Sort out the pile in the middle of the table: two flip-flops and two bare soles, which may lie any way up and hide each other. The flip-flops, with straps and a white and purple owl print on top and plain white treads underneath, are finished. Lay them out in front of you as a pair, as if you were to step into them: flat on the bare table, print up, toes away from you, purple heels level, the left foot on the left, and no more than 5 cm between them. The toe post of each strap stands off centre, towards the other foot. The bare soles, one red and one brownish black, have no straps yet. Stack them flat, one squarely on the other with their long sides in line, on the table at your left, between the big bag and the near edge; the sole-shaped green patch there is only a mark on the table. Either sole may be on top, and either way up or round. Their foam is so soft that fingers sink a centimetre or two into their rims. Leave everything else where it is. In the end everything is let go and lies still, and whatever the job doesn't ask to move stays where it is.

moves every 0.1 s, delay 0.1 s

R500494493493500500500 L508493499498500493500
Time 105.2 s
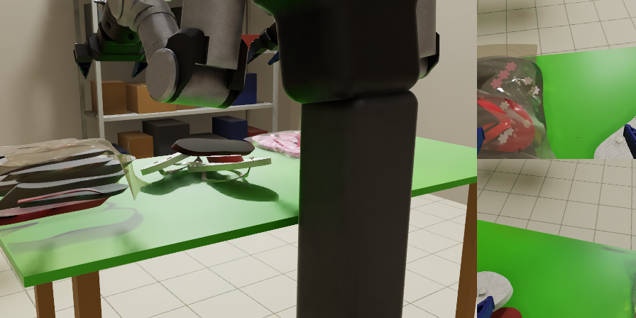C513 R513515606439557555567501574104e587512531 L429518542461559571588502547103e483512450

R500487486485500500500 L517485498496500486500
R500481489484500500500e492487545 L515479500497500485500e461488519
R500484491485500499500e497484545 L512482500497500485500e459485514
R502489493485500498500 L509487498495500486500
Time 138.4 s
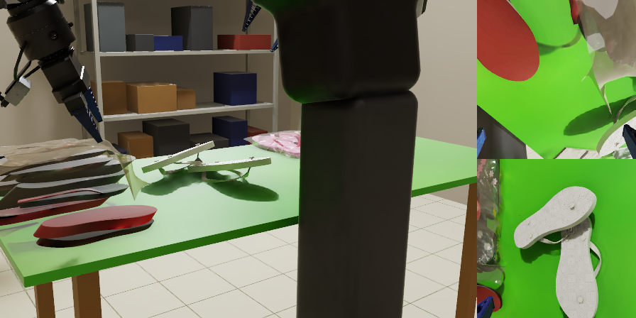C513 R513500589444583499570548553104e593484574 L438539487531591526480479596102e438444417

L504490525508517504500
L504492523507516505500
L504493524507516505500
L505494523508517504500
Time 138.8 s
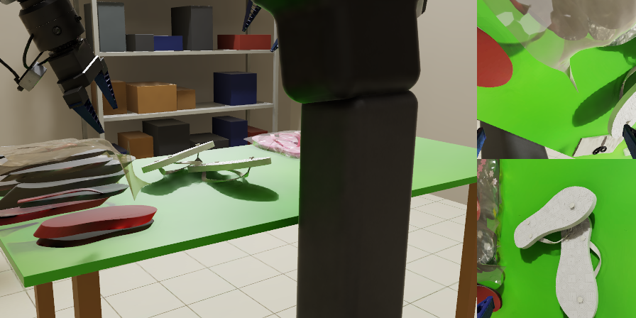C513 R513500589444583499570548553104e593484574 L439536497532591528507469595102e436450421

L504495523508517505500
L503496522507516505500
L504496522507516505500
L503497522508516505500
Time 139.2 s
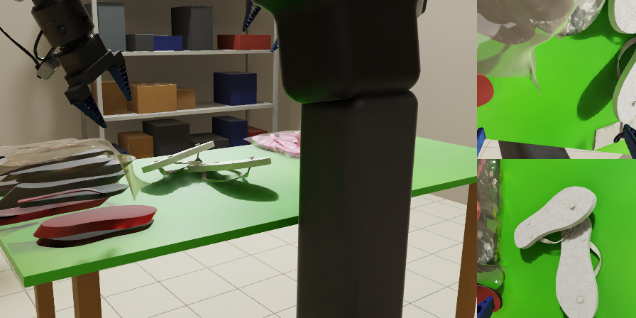C513 R513500589444583499570548553104e593484574 L441534507533590529532460586102e434457426

L504497522508517505500e498517516
L504498522507516505500
L503498523508516505500
L503500522507516505500
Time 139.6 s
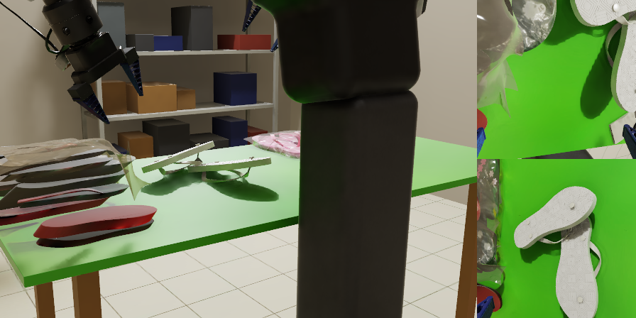C513 R513500589444583499570548553104e593484574 L443533516533589531555455570102e433463433

L504500521507516505500
L504500522508516505500
L503501522508516505500
L504502522507516506500
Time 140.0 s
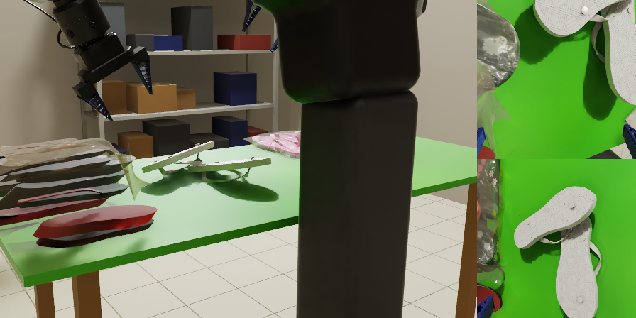C513 R513500589444583499570548553104e593484574 L445533525534588533574453548102e433467440

L504503522507515506500
L504503522508516505500
L504504522508516505500
L504504523507515506500
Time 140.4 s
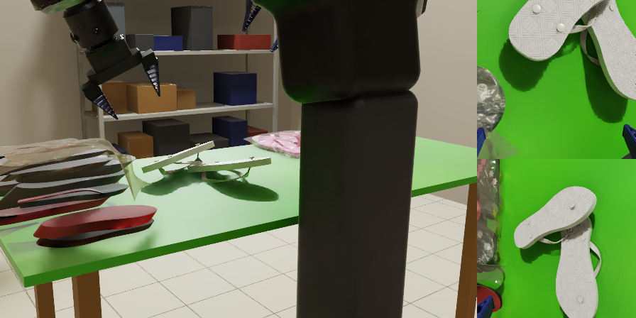C513 R513500589444583499570548553104e593484574 L447535534535587535587456523102e433470448

L504504523507515506500
L504505524508516506500
L504506525508515506500
L504507527508515506500
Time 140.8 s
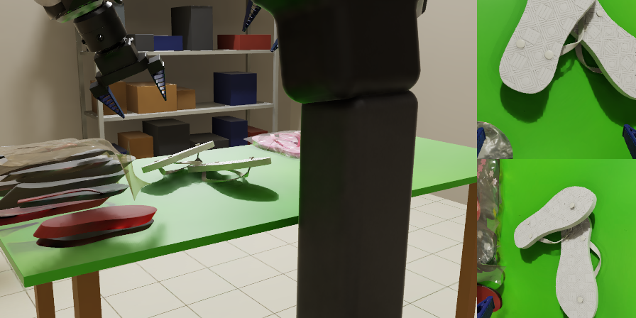C513 R513500589444583499570548553104e593484574 L449537544535586536593463497102e435473457

L504507528508515506500
L505509527507514506500
L504510524506512505500e510509523
L503508518505509503500e509508517
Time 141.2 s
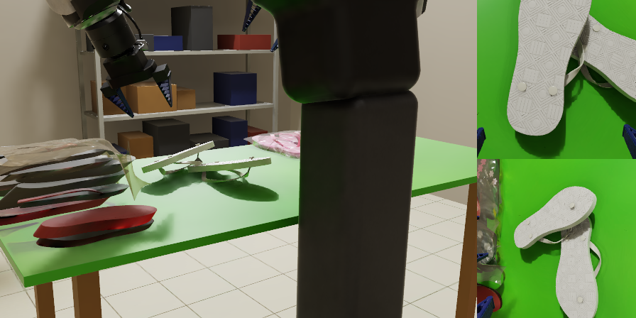C513 R513500589444583499570548553104e593484574 L451540555536585538592474472102e437476466

L501509511504506502500
L499512506503505503500
L500512503502504502500
L500510503502503501500
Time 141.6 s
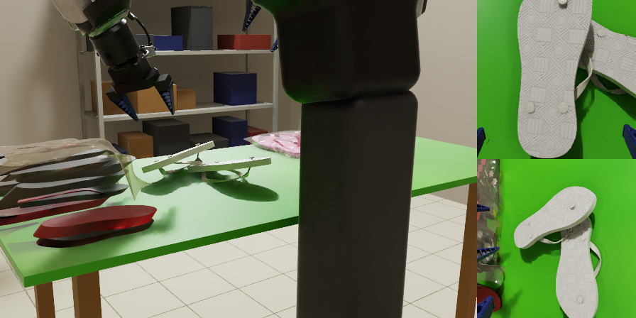C513 R513500589444583499570548553104e593484574 L451544560536585539590479461102e440478471

L500509502501503501500
L500508500501503501500
L500506501
L500506502501501501500
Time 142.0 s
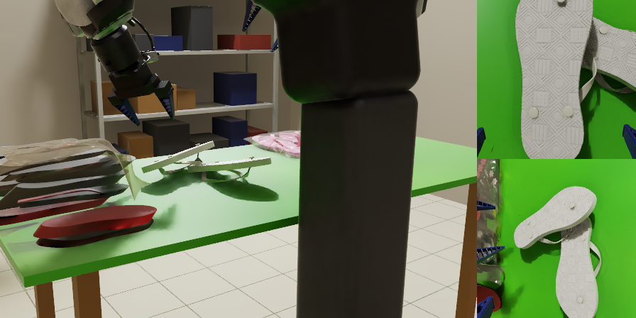C513 R513500589444583499570548553104e593484574 L452547561537585539588482457102e441479472

L500507501501502501500
L500506500501502501500
L500504500
L500502500
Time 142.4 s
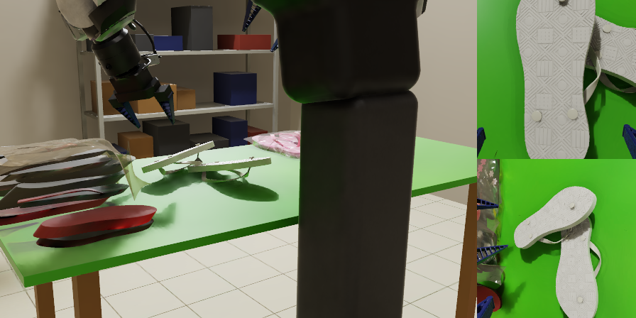C513 R513500589444583499570548553104e593484574 L452549561536585539588484455102e442480472

hold
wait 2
L505514505
L511527510
L513528509
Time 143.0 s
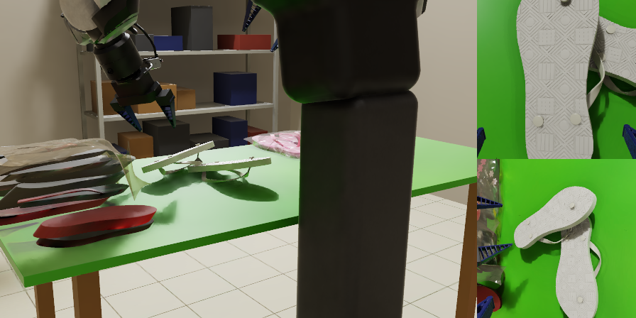C513 R513500589444583499570548553104e593484574 L453553563536584540588484454102e444482474

L510526510
L510528513
L511528512
L509525510
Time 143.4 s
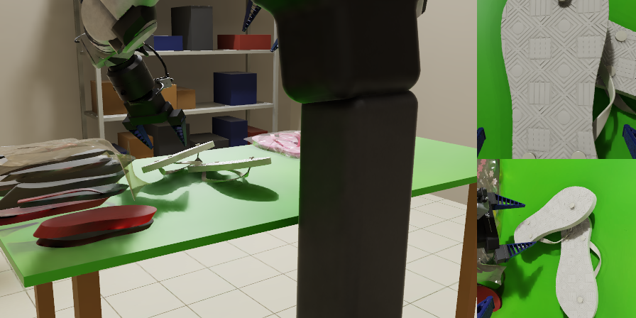C513 R513500589444583499570548553104e593484574 L458565568536584539587484454102e450485481

L508523510
L506518508
L505513506
L501506503500499500460
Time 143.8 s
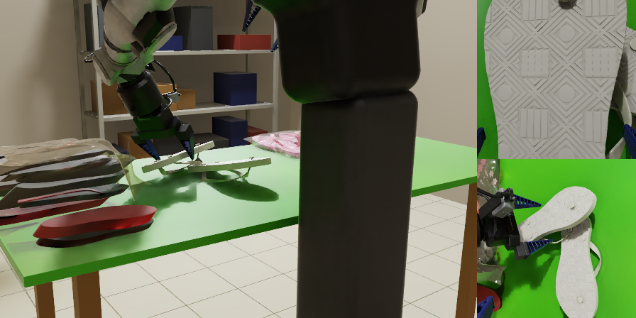C513 R513500589444583499570548553104e593484574 L462574571536585539587484454102e457487488

L500501501500499500460
L499499501500500500463
L499500500500500500479
L499499500500500500480
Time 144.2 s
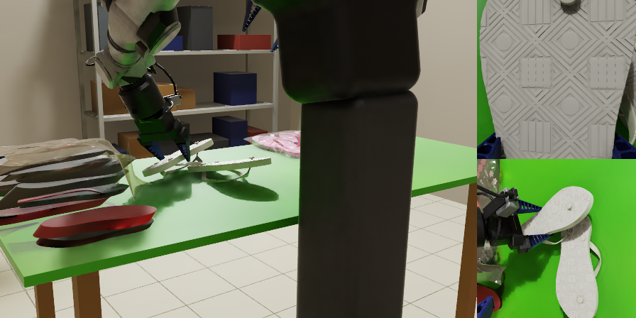C513 R513500589444583499570548553104e593484574 L462575572536585539587484454072e458487490

L499499500500500500480
L499499500500500500480
L499491500
L499482500
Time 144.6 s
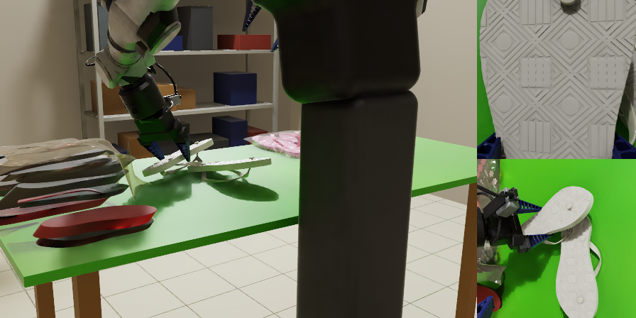C513 R513500589444583499570548553104e593484574 L462574572536585539587484454072e457486489

L499472500
L501466500
L500462501
L500461501
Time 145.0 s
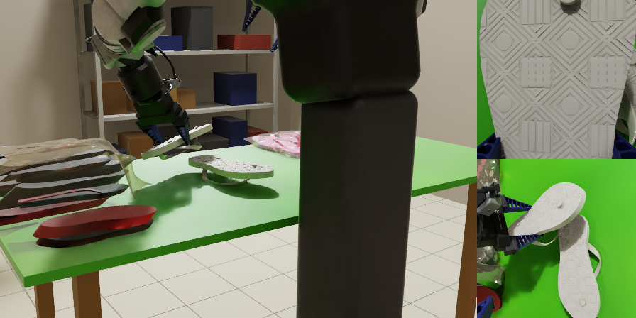C513 R513500589444583499570548553104e593484574 L462563572536585539588483455072e452485485

L499475502
L500490502
hold
hold
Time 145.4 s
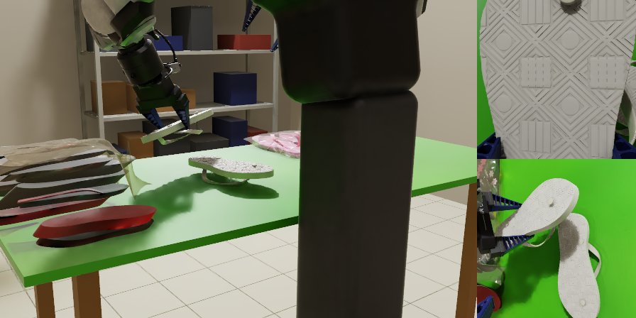C513 R513500589444583499570548553104e593484574 L463555572536584539587484454072e449482483

hold
hold
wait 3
R499503492497504504500 L505493499499494494490
R499507484494507508500 L510486499498489489490
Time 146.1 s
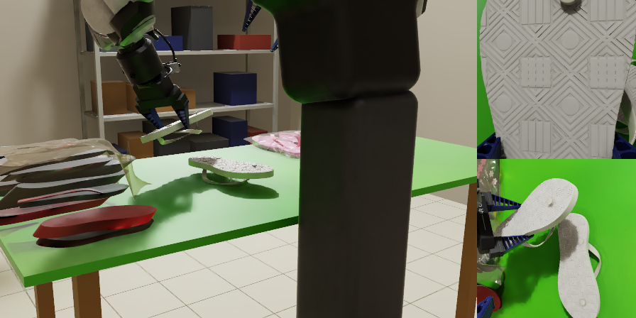C513 R513500588443582499570549552104e594484574 L463554572537584539588482456072e448482482

R501508482492508509500e528514482 L510484499498488488490
R501506485491509509500e532509483 L510486499497488487490
R502507487492508508500 L509488499497489487490
R501506487492507509500 L508488499497489487490
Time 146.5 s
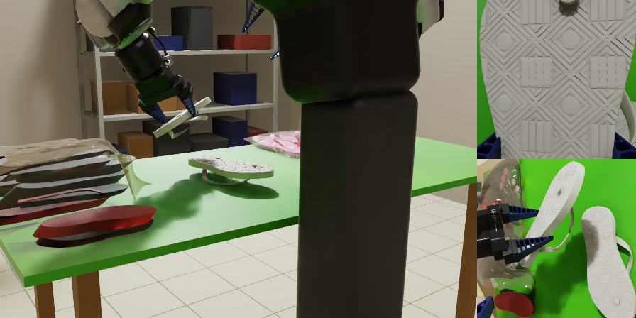C513 R513503582432574497568563537104e603490566 L467548571545578543589464473072e447484479

R500505488491508509500e521512476 L507489499497489486490
R501505489490508509500e521510475 L506490499496489486490
R502505489490507508500 L506491499495489486490
R501504489490507509500 L506490500496489486490
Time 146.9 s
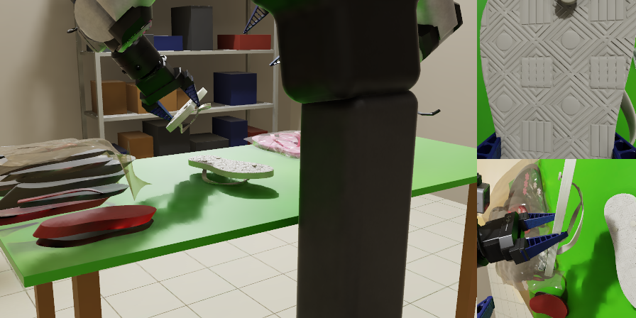C513 R513505577423564496562576521104e610496556 L470544571553571547583445490072e447485477

R500504490490506509500 L507491500495490486490
R501505490489506509500 L507490500495491486490
R501504491489506509500 L507490500495490486490
R501505491489506509500 L507491499495490486490
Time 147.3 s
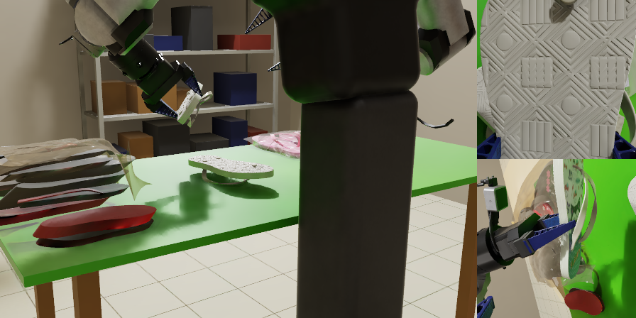C513 R512507572415552494552585504104e612502543 L473540570559563550570429507072e448487475

R501505491489506508500 L508490499495492485490
R501506490488506508500 L508490500494492485490
R501505490488505509500 L508491500493492485490
R502506491488505508500 L508490500494492485490
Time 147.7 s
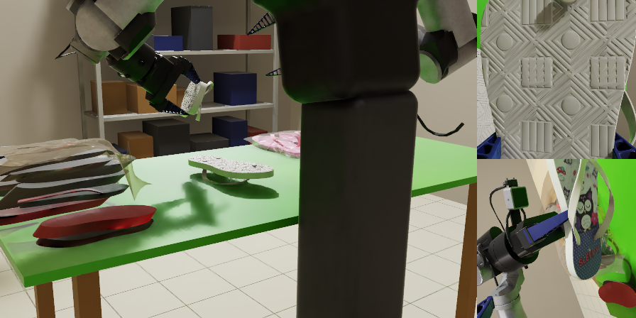C513 R512508567408539493540591486104e613506529 L476536570565554553551417522072e449489473

R502506491488505508500 L508489500494492485490e507509498
R501506489488504508500 L508489499494493485490e508509498
R501507488488503508500e508497479 L509487500494494485490
R500507488489502507500e512494484 L508489500494495486490
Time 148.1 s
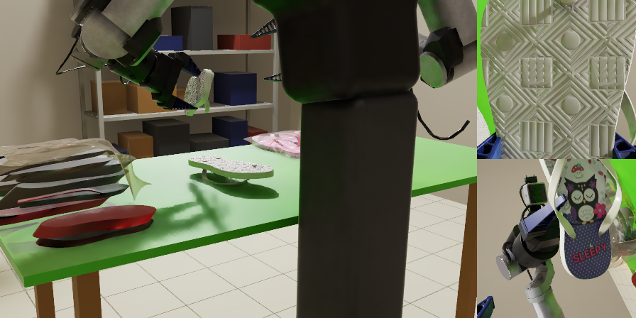C513 R512510563404526493527591469104e612507518 L479531569570545556529411535072e451492472

R501508491492501504500 L506493500496497490490
R500505492494501503500 L505494500497497493490
R500504492495501503500 L505493500497498494490
R500504493495501503500e512494497 L505494500498499495490
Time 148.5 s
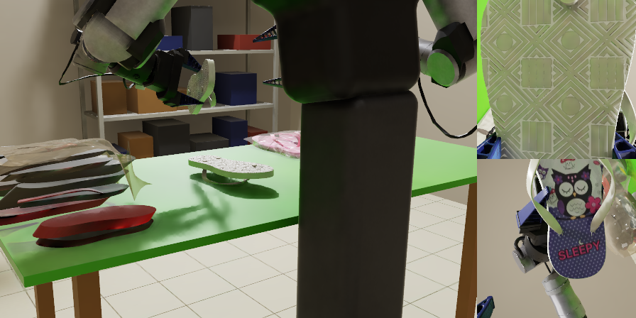C513 R512512559402519492520589459104e614506513 L481528569573539557514411542072e452493471

R500503494496500502500e515493501 L504494500498498496490
R500505492496500501500 L505494500498498496490
R500503493496500502500 L504494500499499496490
R500504494496500502500 L502495501499499496490
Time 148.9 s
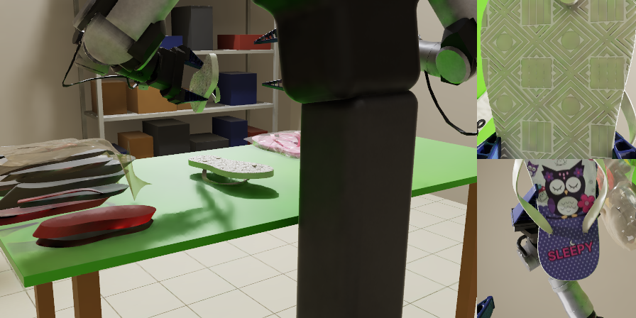C513 R512513557401515492517587454104e617505512 L483526568574536557508411546072e452494470

R500503496e507496500 L502497501
R500501497e508496502
R500502498
hold
